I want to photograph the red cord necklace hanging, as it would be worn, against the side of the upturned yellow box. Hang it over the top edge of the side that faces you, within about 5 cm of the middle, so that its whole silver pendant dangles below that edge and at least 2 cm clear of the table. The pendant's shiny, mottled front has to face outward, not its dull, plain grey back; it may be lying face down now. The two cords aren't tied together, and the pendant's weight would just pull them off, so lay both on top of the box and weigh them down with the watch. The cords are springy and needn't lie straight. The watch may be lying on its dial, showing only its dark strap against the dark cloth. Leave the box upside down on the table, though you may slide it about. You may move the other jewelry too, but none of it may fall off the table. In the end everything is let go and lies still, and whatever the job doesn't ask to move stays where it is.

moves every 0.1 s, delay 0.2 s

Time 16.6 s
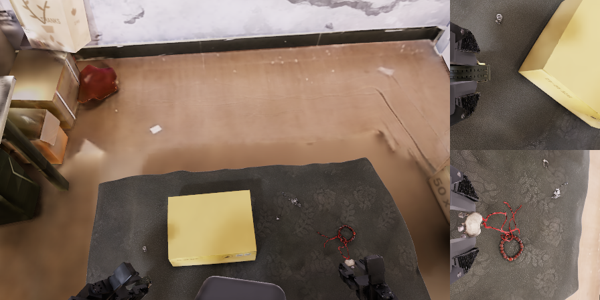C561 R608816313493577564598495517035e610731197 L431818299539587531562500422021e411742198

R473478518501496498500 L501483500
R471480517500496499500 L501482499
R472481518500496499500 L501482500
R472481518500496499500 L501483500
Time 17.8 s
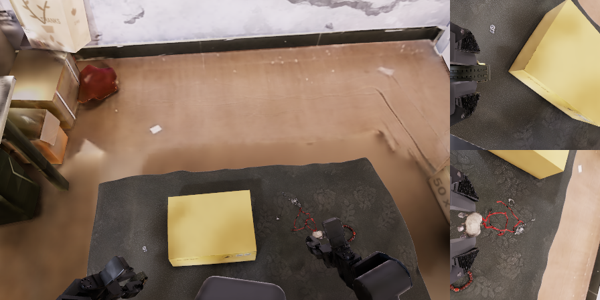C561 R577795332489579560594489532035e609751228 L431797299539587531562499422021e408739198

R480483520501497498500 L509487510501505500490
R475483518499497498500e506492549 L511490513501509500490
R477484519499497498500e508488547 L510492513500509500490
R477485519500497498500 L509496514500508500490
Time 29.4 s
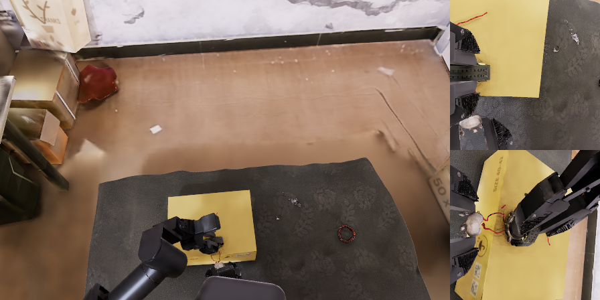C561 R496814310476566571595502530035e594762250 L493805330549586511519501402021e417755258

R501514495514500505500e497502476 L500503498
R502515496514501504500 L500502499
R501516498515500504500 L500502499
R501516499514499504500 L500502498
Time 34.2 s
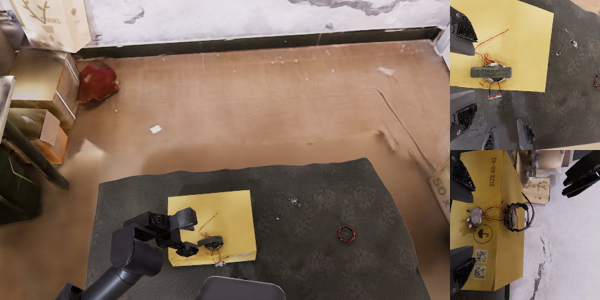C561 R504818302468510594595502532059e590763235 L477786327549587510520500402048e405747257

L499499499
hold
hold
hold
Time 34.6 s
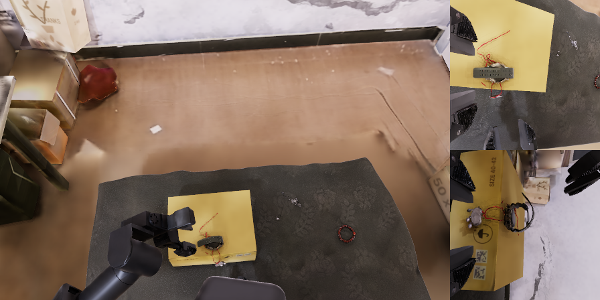C561 R504818302468510594595502532059e590763235 L476785327549587510520500402048e404746257

hold
hold
hold
hold
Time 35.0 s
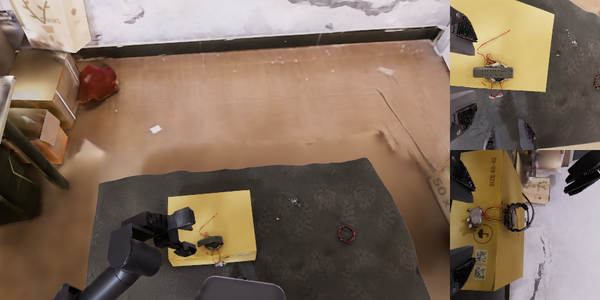C561 R504818302468510594595502532059e590763235 L476785327549587510520500402048e404746257

hold
hold
hold
hold
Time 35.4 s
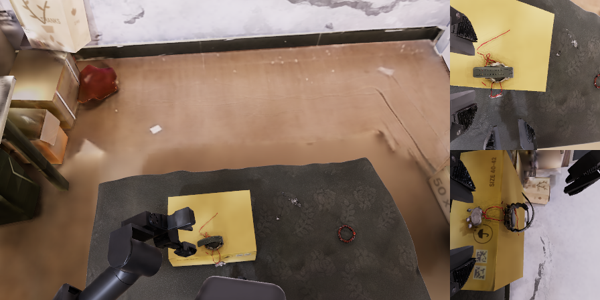C561 R504818302468510594595502532059e590763235 L476785327549587510520500402048e404746257

hold
hold
hold
hold
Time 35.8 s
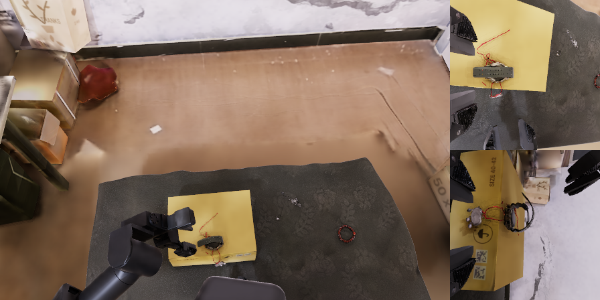C561 R504818302468510594595502532059e590763235 L476785327549587510520500402048e404746257

done
